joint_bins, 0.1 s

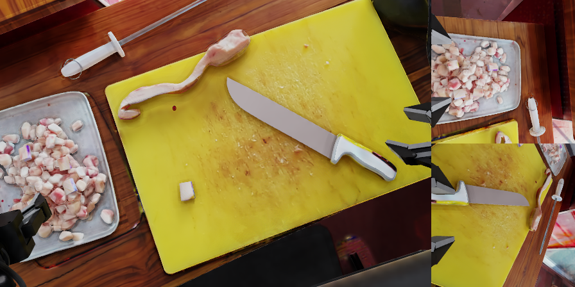R joints 81 -63 -39 -137 -42 16 11, 248 -284 127, 50 48 -72, 69 -72 0, 55. L joints 41 49 30 -142 99 58 53, 277 324 146, 49 1 -87, 3 -100 0, 69. Camera 163 45 836, 19 -5 -98, -25 -97 0

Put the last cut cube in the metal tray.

done
